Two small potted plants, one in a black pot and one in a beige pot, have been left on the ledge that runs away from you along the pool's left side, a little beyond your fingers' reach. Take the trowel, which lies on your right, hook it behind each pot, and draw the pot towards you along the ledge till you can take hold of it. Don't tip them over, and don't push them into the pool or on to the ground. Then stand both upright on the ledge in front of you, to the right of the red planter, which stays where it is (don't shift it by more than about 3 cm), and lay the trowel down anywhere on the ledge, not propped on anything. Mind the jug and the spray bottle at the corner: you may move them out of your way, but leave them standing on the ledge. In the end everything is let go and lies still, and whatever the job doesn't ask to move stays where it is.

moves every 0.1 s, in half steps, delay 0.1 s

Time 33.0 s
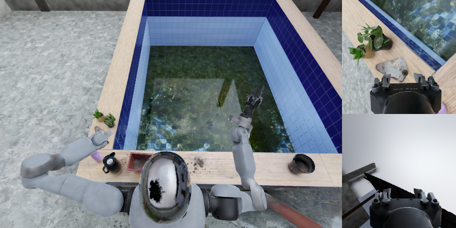C556 R622685426536435566514433427058e602760289 L369805405476582551560554441060e354686303

L497486530519476481508e502492504
L494484532519476483506
L498488532517478481508
L496488532517476479506
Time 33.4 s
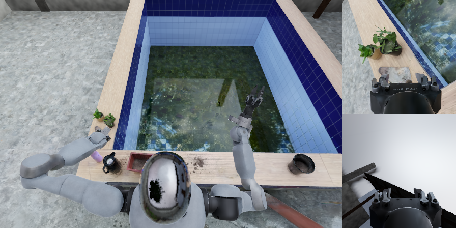C556 R622685426536435566514433427058e602760289 L370802411479579558577550460069e354686303

L496488532519476481508
L496490532519476481506
L497502530519476481508
L496508532519476481506
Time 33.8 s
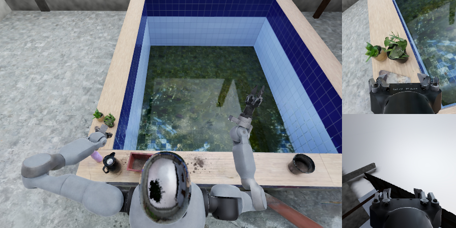C556 R622685426536435566514433427058e602760289 L370800418480573565589541481078e354687304

L495520528517478481508
L493522530517478483505
L493524530517476481507
L496522532519476481505
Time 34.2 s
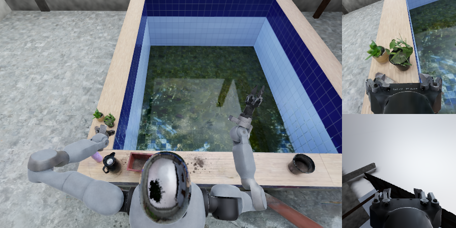C556 R622685426536435566514433427058e602760289 L370804424479568571596528502087e356689311

L493522530517476483508
L493522524515480485506
L493512518512486489500
L493512514508488492505
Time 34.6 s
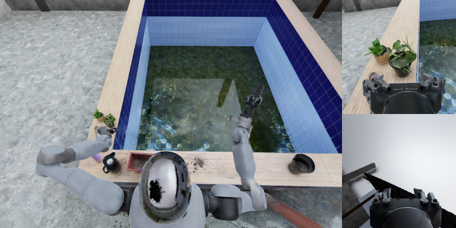C556 R622685426536435566514433427058e602760289 L370809429476562575597514519095e359693317

L497508518510488492500
L499508514508490492500
L496508510506492494500
L497506512506492496500
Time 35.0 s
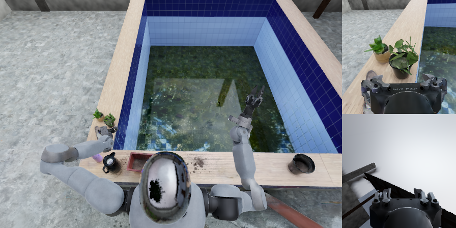C556 R622685426536435566514433427058e602760289 L370811432474559576596507527099e361696320

L497506512506492494500
L497506512508492494500
L494504508506494496500
L498504502
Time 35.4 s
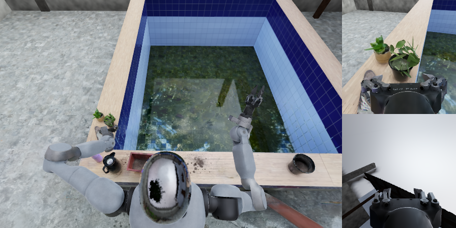C556 R622685426536435566514433427058e602760289 L370812434473557577595501532099e362698322

L496498502
hold
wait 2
L494506510
L493512518
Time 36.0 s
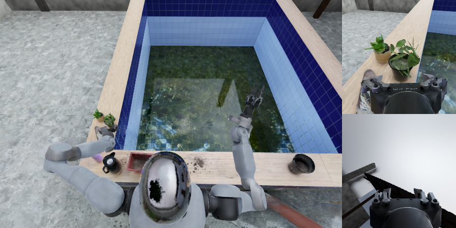C556 R622685426536435566514433427058e602760289 L370813435473557577594500533099e363699323

L487520531
L482528541
L478530543
L474530543
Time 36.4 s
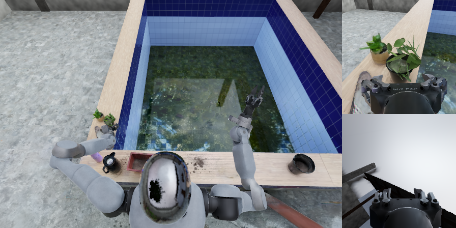C556 R622685426536435566514433427058e602760289 L369818442473557578594500533099e367703328

L476528541
L478526539
L481518529
L483512519
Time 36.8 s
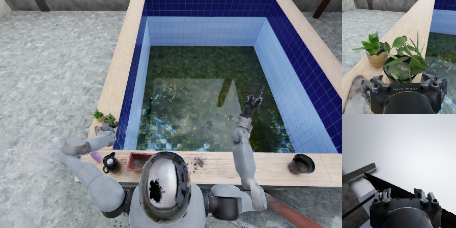C556 R622685426536435566514433427058e602760289 L366823450473557578594500533099e372708334

L488506509500500502460
L496502502500500500460
L500502498500500500460
L498502498498500500460
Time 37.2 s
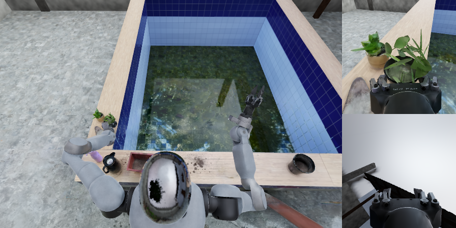C556 R622685426536435566514433427058e602760289 L364824452473557578594500533074e374710335

L498502498498500500460
L498502498500500500460
L500486498
L502472498
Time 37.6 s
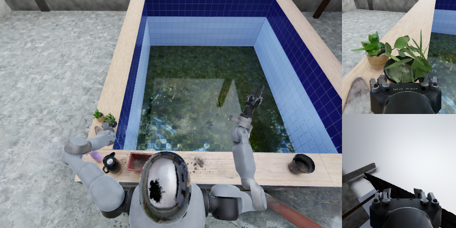C556 R622685426536435566514433427058e602760289 L364824451473557578594500533074e373709335

L516438493
L529414489
L539424488
L539444488e474476469
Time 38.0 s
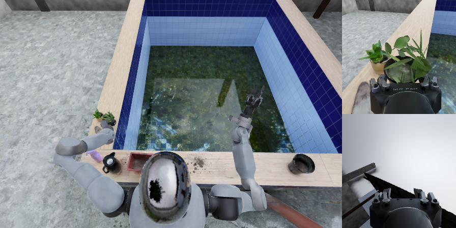C556 R622685426536435566514433427058e602760289 L366813449472557577594501534074e368702331

L524470493e485492479
L508484502
L502492504
L498492506
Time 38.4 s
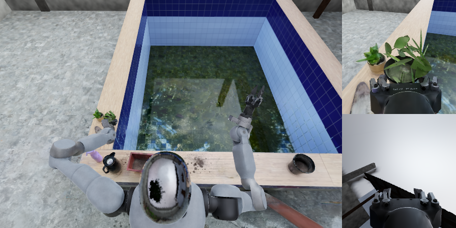C556 R622685426536435566514433427058e602760289 L371808447473558577594500533074e366699327

L498490506
L498490506
L500492504
L500498502
hold
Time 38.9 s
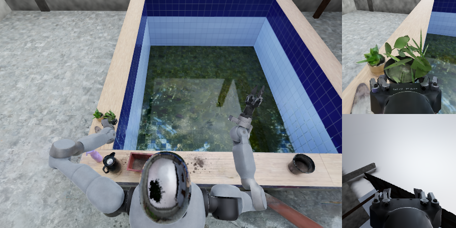C556 R622685426536435566514433427058e602760289 L370807447473557577594500533074e366700328

hold
L530502507498506500490e506502510
L615514520496522500490e524508531
L736528531492546500490e549520560
L845540513490568498490e572530581
L726526497494544496490e548520550
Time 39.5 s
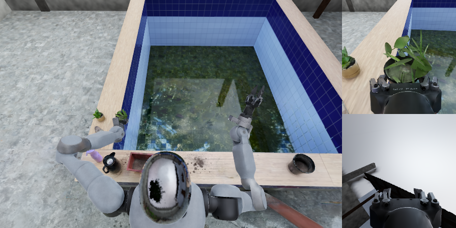C556 R622685426536435566514433427058e602760289 L403811452490559580599503510074e372702335

L757524466492548498490e561524553
L859526425492572502490e596538571
L803514431494558494490e579530556
L783500392496556496490e582530546
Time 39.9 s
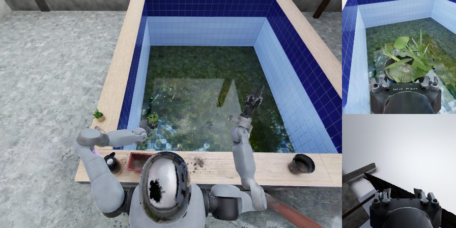C556 R622685426536435566514433427058e602760289 L467815443525563574594501467074e389708349

L827496340500572502490e611542551
L779488358498558492490e590532540
L729474345500552492490e583528526
L733468317506558498490e601534523
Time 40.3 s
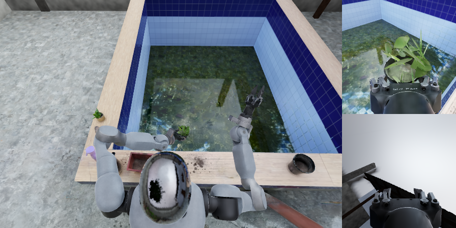C556 R622685426536435566514433427058e602760289 L522813417553562557573500432074e407714357

L697464340500546492490e583526518
L639464361500536494490e563520509
L616468378506532498490e562520505
L618460372502530492490e560518505
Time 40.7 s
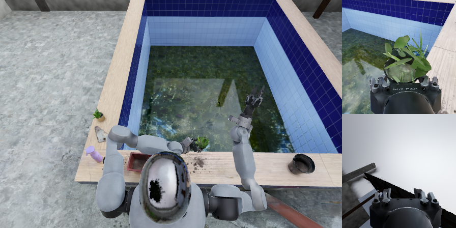C556 R622685426536435566514433427058e602760289 L558805387570559540548501412074e421719360

L539486446500512498490e522506501
L500504496
hold
hold
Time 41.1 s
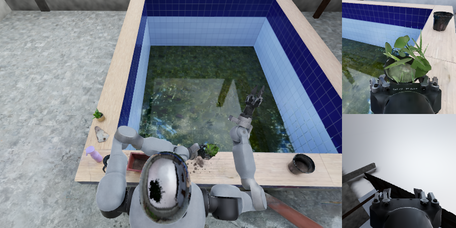C556 R622685426536435566514433427058e602760289 L568802376575557533540500408074e428721361

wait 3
L500514494
L500526492
L501546486
L503558482e505550480
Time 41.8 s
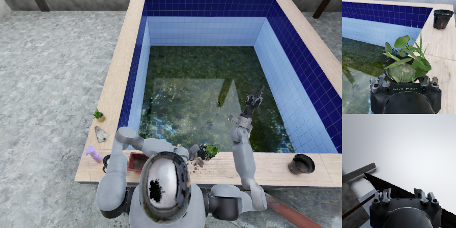C556 R622685426536435566514433427058e602760289 L568806375575557533540501408074e428723360

L501566480e503556476
L499564482
L500554490
L501550488
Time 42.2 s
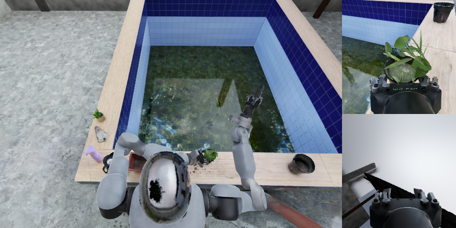C556 R622685426536435566514433427058e602760289 L568818372575557533540501408074e430732356

L502534494e499532482
L502518498e493530482
L500506500500500498519
L500502500500500498519
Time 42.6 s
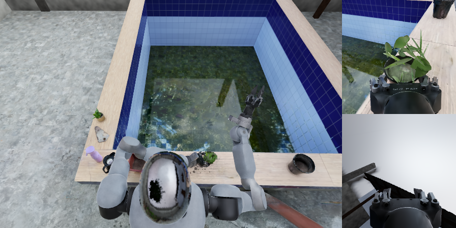C556 R622685426536435566514433427058e602760289 L568824371575557533540501408074e430737353

L502500498498500500516
L500504496498500500505
L498504496
L498504496
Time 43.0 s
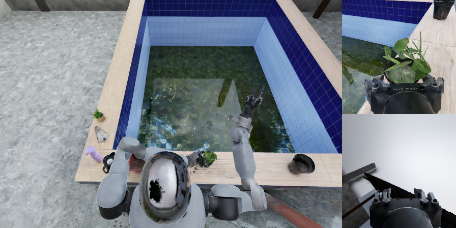C556 R622685426536435566514433427058e602760289 L568824371576557533540500408091e430738353

L498504498
L484492491
L469480485
L451462478
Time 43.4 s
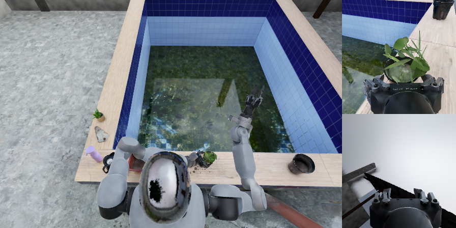C556 R622685426536435566514433427058e602760289 L566823370575557533540500408091e427737353

L438448469
L441436473
L451428476
L462416496500502500508e442460499
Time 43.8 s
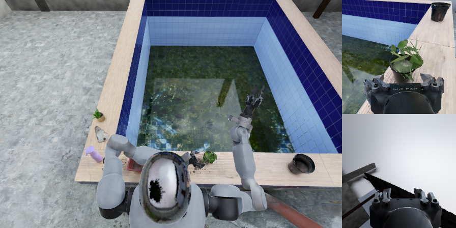C556 R622685426536435566514433427058e602760289 L554813366575557533540500408091e414731353

L470410507500502500508e448456501
L483420511500500498508
L486442507
L492472502
